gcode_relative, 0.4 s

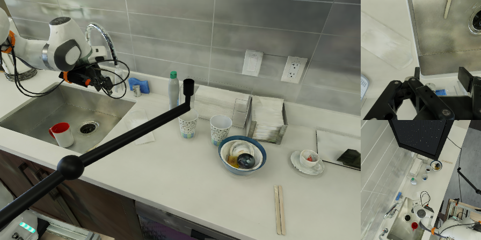R 558 -51 154, 27 -7 -96, 20 98 -2, 61. Camera -161 -637 722, 72 23 -65, 30 -95 -1

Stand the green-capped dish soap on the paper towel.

G91 G1 X6.4 Y-47.0 Z37.3 A-0.2 B-4.2 C4.2 S61.5
